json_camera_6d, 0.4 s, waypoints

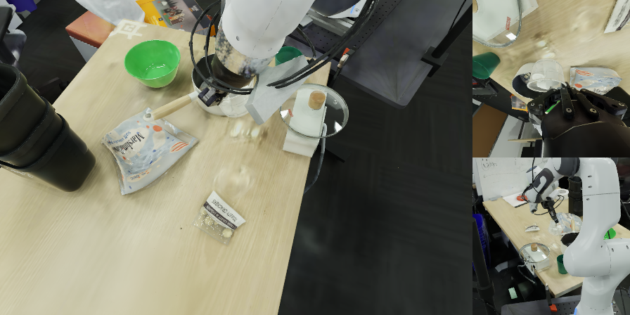R -39 -125 547, -28 22 93, -65 67 -35, 6. Camera 577, -1 -47 -88
{"arm": {"position": [-0.039, -0.125, 0.547], "rotation": [0.703, 0.710, 0.049, -0.653, 0.671, -0.353], "gripper": 0.006}}

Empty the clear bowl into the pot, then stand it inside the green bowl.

{"arm": {"position": [-0.052, -0.199, 0.564], "rotation": [0.657, 0.735, -0.168, -0.744, 0.594, -0.308], "gripper": 0.000}}
